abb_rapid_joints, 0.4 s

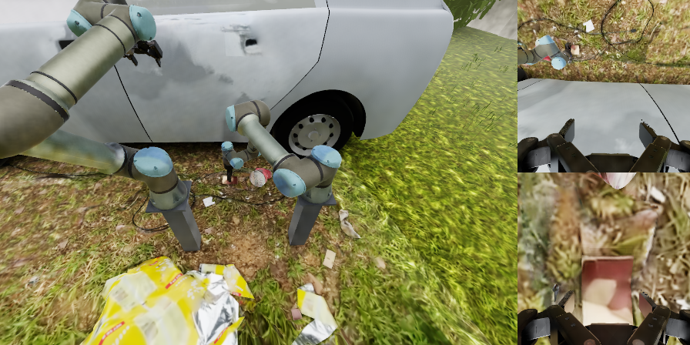R joints 119 -4 78 -165 -90 -58, 488 100 49, 0 0 -100, -100 5 0, 88. L joints 71 -126 113 -103 -82 -16, 377 376 900, 45 0 -89, 0 100 0, 88. Camera -562 -7 1248, 67 -7 -74, -7 -100 3
T_ROB_R: MoveAbsJ [118.6,-3.8,77.7,-164.6,-90.2,-57.7], vmax, fine, tool0;
T_ROB_R: g_MoveTo 87.6;
T_ROB_L: MoveAbsJ [71.3,-125.7,112.9,-103.5,-81.8,-16.0], vmax, fine, tool0;
T_ROB_L: g_MoveTo 87.6;

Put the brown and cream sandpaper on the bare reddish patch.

T_ROB_R: MoveAbsJ [118.7,-3.6,77.6,-164.7,-90.2,-57.7], vmax, fine, tool0;
